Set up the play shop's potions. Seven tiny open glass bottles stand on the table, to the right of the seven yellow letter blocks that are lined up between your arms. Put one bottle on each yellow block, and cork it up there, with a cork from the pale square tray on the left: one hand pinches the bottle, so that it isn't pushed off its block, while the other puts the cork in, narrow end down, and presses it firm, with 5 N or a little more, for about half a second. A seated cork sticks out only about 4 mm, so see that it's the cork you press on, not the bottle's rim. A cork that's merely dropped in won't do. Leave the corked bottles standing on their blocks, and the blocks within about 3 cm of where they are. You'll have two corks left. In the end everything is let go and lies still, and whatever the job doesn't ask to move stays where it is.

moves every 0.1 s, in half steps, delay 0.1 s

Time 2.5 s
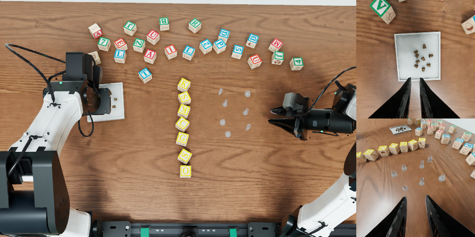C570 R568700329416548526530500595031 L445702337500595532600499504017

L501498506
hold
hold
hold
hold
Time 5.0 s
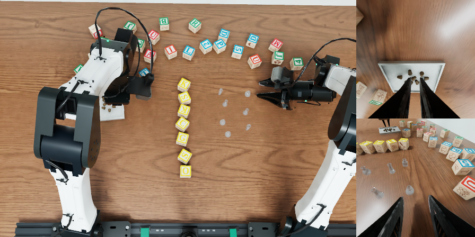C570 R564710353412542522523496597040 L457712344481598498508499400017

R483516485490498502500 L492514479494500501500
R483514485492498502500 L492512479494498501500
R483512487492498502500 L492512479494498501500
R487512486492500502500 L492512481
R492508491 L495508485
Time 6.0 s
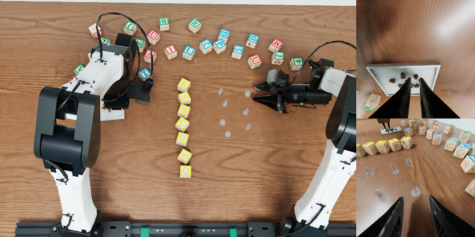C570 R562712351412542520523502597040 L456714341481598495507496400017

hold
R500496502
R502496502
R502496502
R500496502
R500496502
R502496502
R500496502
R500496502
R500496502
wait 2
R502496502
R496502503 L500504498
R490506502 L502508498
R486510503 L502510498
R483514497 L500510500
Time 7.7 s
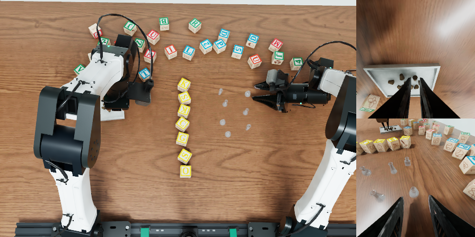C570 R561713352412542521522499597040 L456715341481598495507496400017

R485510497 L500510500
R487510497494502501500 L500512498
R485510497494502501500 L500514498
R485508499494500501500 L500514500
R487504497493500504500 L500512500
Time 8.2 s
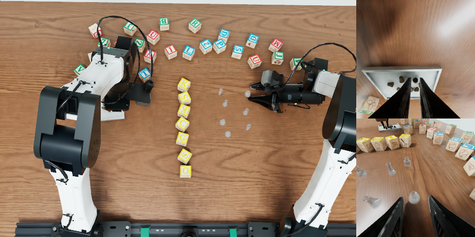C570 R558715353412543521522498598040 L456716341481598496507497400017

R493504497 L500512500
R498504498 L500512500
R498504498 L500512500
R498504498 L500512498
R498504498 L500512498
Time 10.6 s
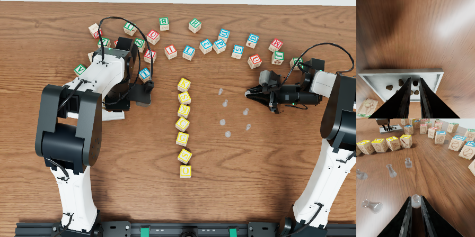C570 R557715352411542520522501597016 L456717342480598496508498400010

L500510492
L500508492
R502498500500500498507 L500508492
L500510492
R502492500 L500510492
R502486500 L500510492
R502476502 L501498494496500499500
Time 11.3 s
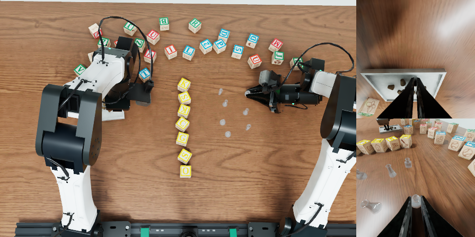C570 R557715352411542520522501597016 L456717342480598496508498400007

R502466502 L503486495498500498500
R503466505 L504482497
R504470509508500498500 L504476499
R504478507506500499500 L503470504
R504482507 L504470507
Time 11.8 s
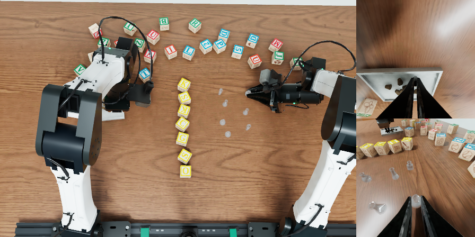C570 R557713352411542519522503597016 L456717340480598494508495400007

R504482507 L504472509
R504482507 L504474509505500497500
R504482507506500499500 L506476507505500497500
R504486507506500499500 L506476507
R503492505 L506476507
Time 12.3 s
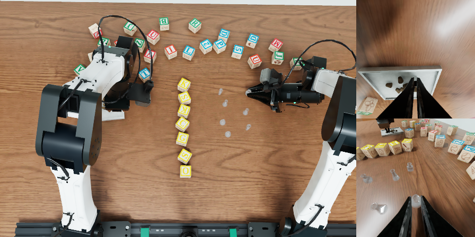C570 R557711352411542520522502597016 L456716340480598493508495400007

R503498504 L504478509506500499500
L504480507506500499500
L501482506
L501486504
L500492502
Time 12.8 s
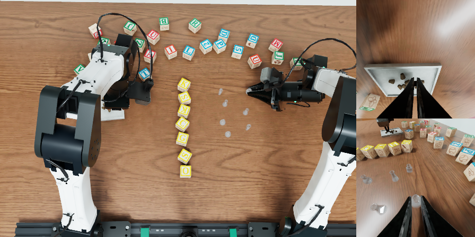C570 R557711352412542520522501597016 L456714341480598496508497400007

hold
hold
hold
R500490500 L502486500501500496500
R500480500 L502470500500500492500
R484464499500498500500 L523450503504502469500
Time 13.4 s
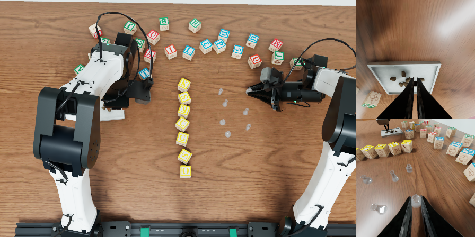C570 R557710352411542519522502597016 L456712341480598495508496400007

R469452500502496500500 L543438512506502450500
R440460494500490500500 L564448513508504429500
R414480487496486501500 L582464514507506417500
R398500480492484502500 L596480509504510407500
R396510472486484501500 L604484507503510403500
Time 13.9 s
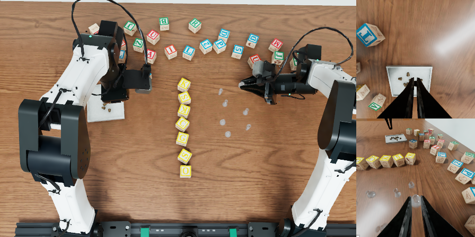C570 R545702354410542515513493599016 L466702344519598501509499400007

R399514468482486502500 L607484503502510402500
R402514469484486499500 L605488495500510400500
R404514469484488499500 L604490489496512399500
R406516470483488497500 L602492487494512399500
R419518472483490497500 L599502486491510406500
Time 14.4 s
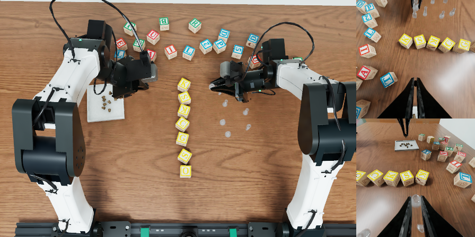C570 R523702350409541502500494600016 L485695349569572507505505400007

R432520477485494497500 L596510480486508413500
R454522487487498497500 L580516473481506439500
R471526490487502497500 L567524466473506459500
R486526493487504497500 L548530468473506477500
R490530490487504497500 L533538473476504484500
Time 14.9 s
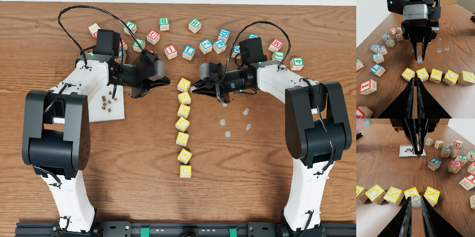C570 R513701349409541498496495600016 L499692350590544506504507400007

R493530487487502497500 L518542476480502490500
R497532484487502497500 L509542476480502494500
R499532484487502497500 L505542476481502496500
R499532486487502497500 L505542476483502495500
R499532484487502497500 L505542476485502495500
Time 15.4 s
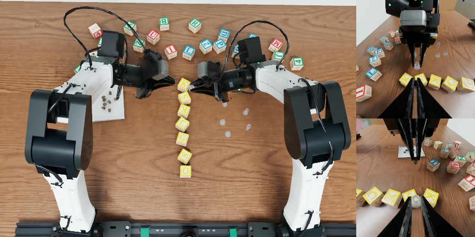C570 R512701350409541499496495600016 L500692350591542506504505400007

R499532484487502497500 L505542476485504495500
R501532484489500496500 L505534483487504497500
R502526487491500496500 L504518489493502497500
R500520492493500497500 L501504494
R501514494
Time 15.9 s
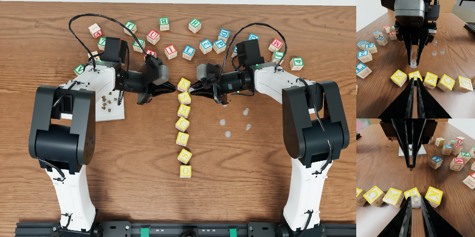C570 R512704348409542498497499600016 L501698347591541502503497400007

R501508496 L500496502
hold
hold
hold
hold
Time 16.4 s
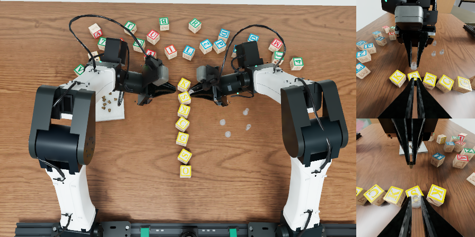C570 R512705348410543497497501600016 L501698347592540502503497400007

R492502500 L502500502
R481502498 L505502503
R481502498 L504504501
R481504496 L504506499
R485504499 L504508499
R486504501 L504510499
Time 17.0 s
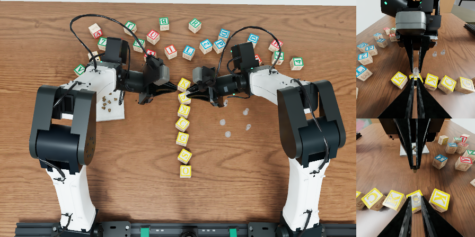C570 R509706347409542496496500600016 L502697347592540502503500400007

R488506500 L506512499
R490508500 L506514499
R494510501 L506516499494498501500
R496510501 L506518499494498501500
R498508502 L506520499492498502500
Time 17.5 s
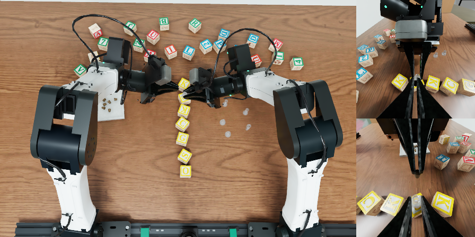C570 R507707347410542496496501600016 L503698348592539503502502400007

R498504502 L506520499492498502500
L504518497493498504500
L500514498493498504500
L500514498493498504500
L498514498495498503500
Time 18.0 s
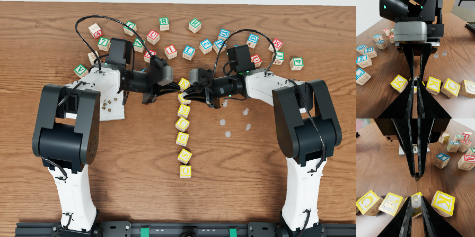C570 R507708347410542497497501600016 L504698348592539502502501400007

L498514498495498503500
L498512498495498503500
L498508500
L498506500
hold
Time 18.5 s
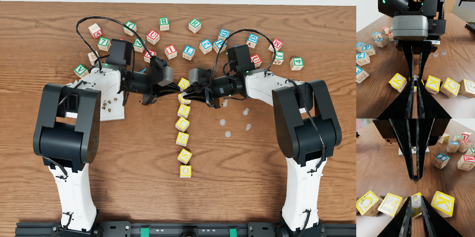C570 R507708347410542497497501600016 L504700348592540502503498400007

hold
hold
hold
L508498500
L513500502
L516500501
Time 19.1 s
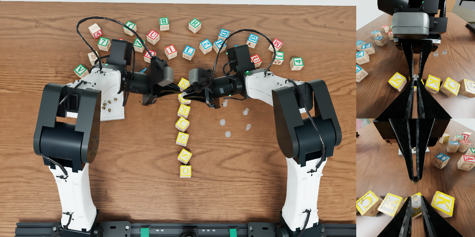C570 R507708347410542497497501600016 L505700348591540502503498400007

L516502501
L516502501
L512504500
L510504498
L508506498
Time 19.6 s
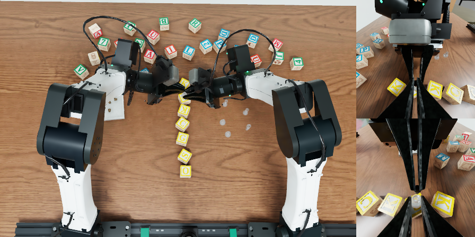C570 R507708347410542497497501600016 L508700348591540502503498400007

L506504499
L502504500
hold
hold
hold
hold
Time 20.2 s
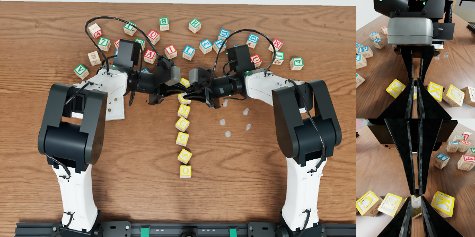C570 R507708347410542497497501600016 L508700348591540502503498400007

hold
hold
hold
L500504500
L500506498
L502508498496500501500
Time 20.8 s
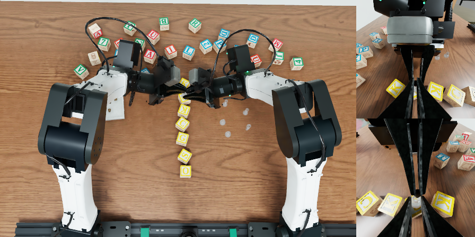C570 R507708347410542497497501600016 L508701348591540502503498400007

L500508498
L500508498
L502508498
L502510498496500501500
L500514498
L500512498
L500510498
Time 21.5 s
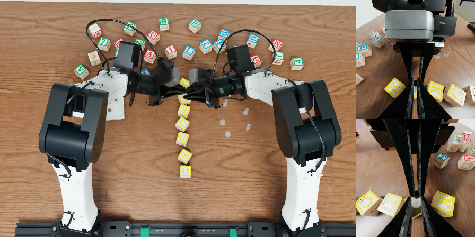C570 R507708347410543497497501600016 L508702348592540502503497400007

L500510498
L500508500
hold
hold
L500502500498500500508
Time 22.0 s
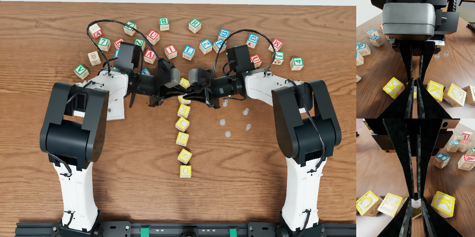C570 R507708347410543497497501600016 L509703347592540501503496400007

L500502500498500500508
L500500500498500500505
hold
hold
hold
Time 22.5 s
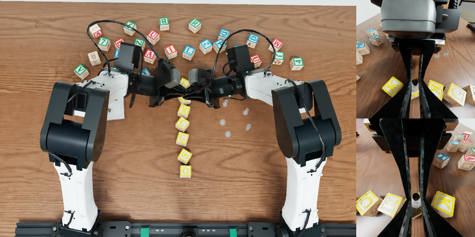C570 R507708347410543497497501600016 L508703347591541501503496400014

L501488504504500499500
L501480506506500499500
L504478507508500498500
L508476509512500498500
L506476509512500498500
L506478507510500498500
L505478503508500498500
L505478503508500498500
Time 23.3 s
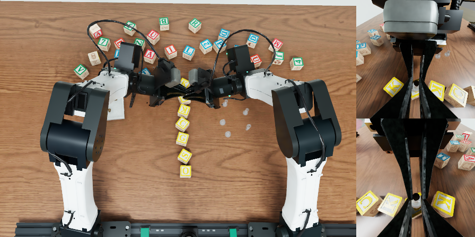C570 R507708347410543497497501600016 L509703348591540502503496400014

L505478503510500498500
L505478503510502498500
L504480499508502498500
L504480499506502499500
L502482500506500499500
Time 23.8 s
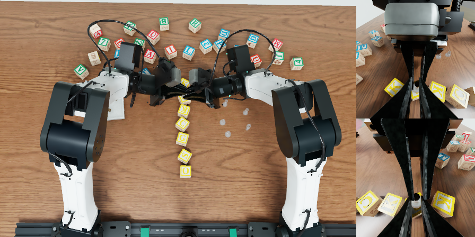C570 R507708347410543497497501600016 L509702348591540502503498400014

L500488500
L496496501
L496504501
L498504500
L498504500
L498504500
L498504500
L498504498
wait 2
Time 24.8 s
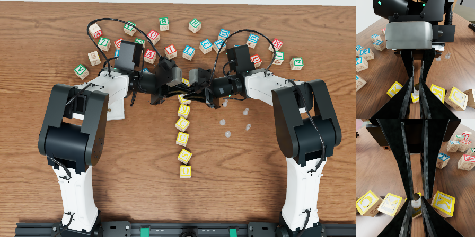C570 R507708347410543497497501600016 L510700348592540503503501400014

hold
hold
R500500500 L500504500498502500485
L500506500498502500485
L502512500498502500500
L502518502498502500500
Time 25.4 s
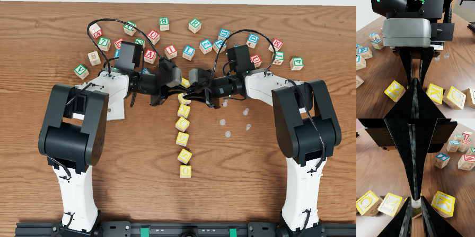C570 R507708347410543497497501600016 L510701347592540502503499400000

L500522500
L500528500496500501500
L500532498494500501500
L499536494492500502500
L496542493491500504500
L494546493489498506500
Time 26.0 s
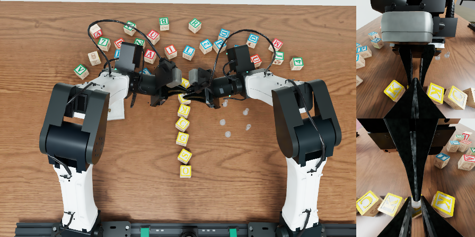C570 R507708347410543497497501600016 L509702347591540502503498400000

L493552493490498510500
L491562494488496513500
L486572493487494517500
L484580493486492519500
L482580493486492521500
L482582493486492521500
L482582493486492521500
L482580493486492521500
L482580493486492521500
L482580493486492521500
L482580493486492521500
L482580493486492521500
L482580493486492521500
L482580493486492521500
L482580493486492521500
L482580493486492521500
L489554498491496514500
L496528501495498505500
L499498506504500501500
L502472508508502498500
L504462507512502498500
L504452509514502497500
L502440512518500496500
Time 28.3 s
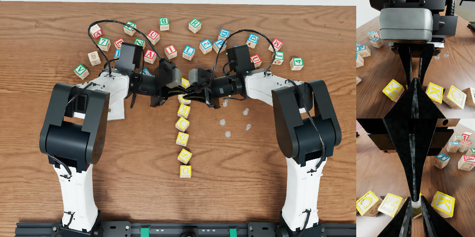C570 R507708347409542497497501600016 L509701347592540502503499400000

L502434512520500496500
R500500500500500500518 L486442509516502497500
R500496502502500500518 L467456507512502498500
R499478504506500501510 L452470506508502498500
R497460507511500502500 L446466513510500498500
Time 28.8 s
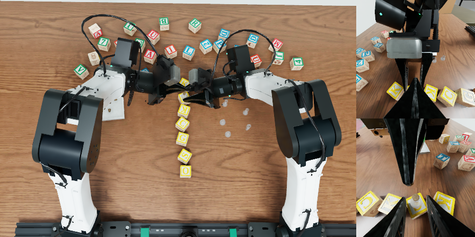C570 R507708347409542497497501600034 L506696346591541502504497400000

R497444507513500503500 L433464514509496504519
R497428505517500505500 L419464513508490511519
R498424502517500505500 L409474516509474525512
R500430500517500503500 L408486521512462540500
R516452499509500502500 L410506510500450551500
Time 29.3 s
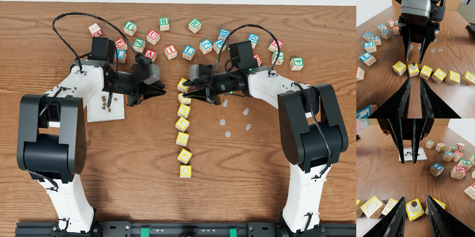C570 R507699348409540500496493600034 L490693345586550512515497401018

R532470498500500500500 L409526504485440558500
R561482498493500497500 L403540506474432561500
R586478511495502497500 L397542507472428561500
R606476517508506500500 L395540505467426558500
R617484513517508503500 L394540499463426557500
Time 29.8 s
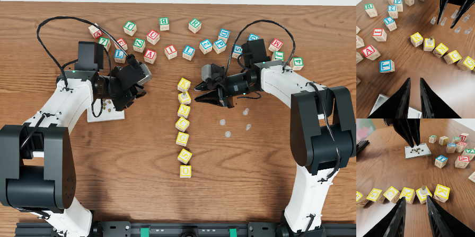C570 R520698344410543496500508600034 L475699344554579529551496414018

R629498492516512501500 L396536499460426553500
R636506476516516501500 L396526509462428553500
R638510464516518501500 L396518521463428548500
R638504464518518498500 L398526519458428545500
R624508468520516498500 L407530513457434537500
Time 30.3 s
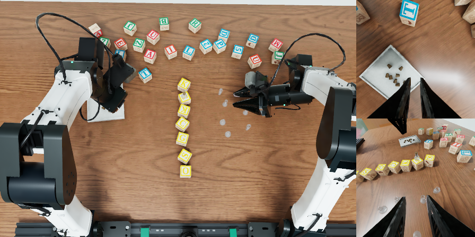C570 R549702339410542510516510598034 L457705340517598513583493445018

R613520473522514496500 L409526516462438532500
R558536482518506496500 L431526514478456523500
R510550490511500496500 L455526511493474516500
R480550494 L474526503498486511500
R472542491494498499500 L481530498500492508500
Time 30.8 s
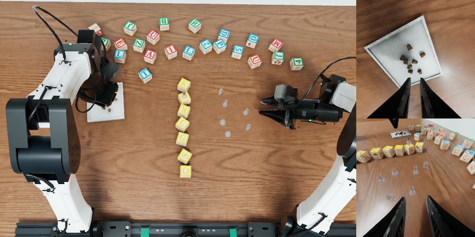C570 R562707337412542522523497597034 L448709341504600500595496468018

R476530493490498502500 L483534489495494507500
R480526492488500502500 L485530487495496505500
R486520493490500502500 L485522495497498505500
R490512492490500502500 L485518495497498505500
R493510493490500502500 L485514497497498505500
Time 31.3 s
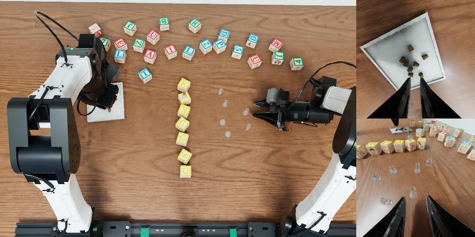C570 R560710337412542521522497597034 L448712339504600500595496469018

R493508493492500502500 L485514497497498505500
R493508493492500502500 L485512497497498505500
R493508493492500502500 L485512497497498505500
R494508493 L487512497497498505500
R497506495 L489512498
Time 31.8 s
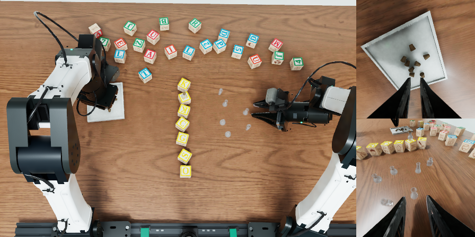C570 R559711337412542520523500597034 L447713339502600500595498469018

L495510497
L498504498
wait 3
L496502503500510500500
L493504506498520500500
L495510505498518500500
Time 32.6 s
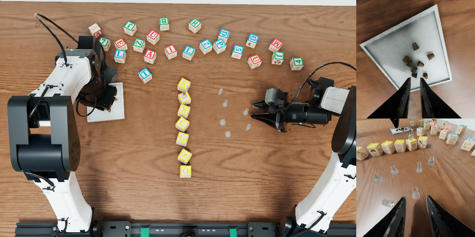C570 R559712336412542520523501597034 L445714339501600498595498468018

L497512507500514500500
L500504508504510499500
L500504508504508499500
L500508502
L500508500
